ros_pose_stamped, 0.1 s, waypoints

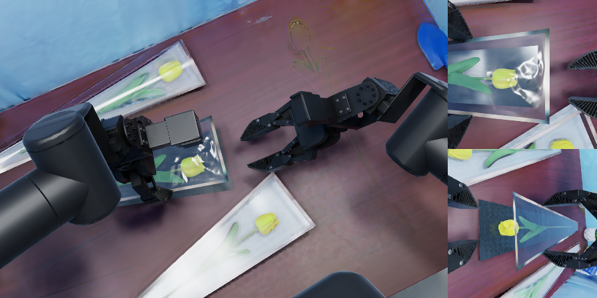R 375 -126 59, 15 75 -64, 98 -20 0, 44. L 411 27 61, -5 -26 -96, -98 21 0, 96. Camera 162 28 1090, 22 -10 -97, -43 -90 0
right_pose: {position: {x: 0.3749, y: -0.1262, z: 0.0589}, orientation: {x: -0.701, y: -0.574, z: -0.329, w: 0.268}}
right_gripper: {position: 0.0445}
left_pose: {position: {x: 0.4109, y: 0.0268, z: 0.0607}, orientation: {x: 0.623, y: -0.770, z: 0.086, w: 0.103}}
left_gripper: {position: 0.0963}

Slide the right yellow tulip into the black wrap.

right_pose: {position: {x: 0.3676, y: -0.1341, z: 0.0689}, orientation: {x: -0.705, y: -0.570, z: -0.328, w: 0.265}}
right_gripper: {position: 0.0448}
left_pose: {position: {x: 0.4092, y: 0.0242, z: 0.0365}, orientation: {x: 0.626, y: -0.773, z: 0.064, w: 0.076}}
left_gripper: {position: 0.0844}
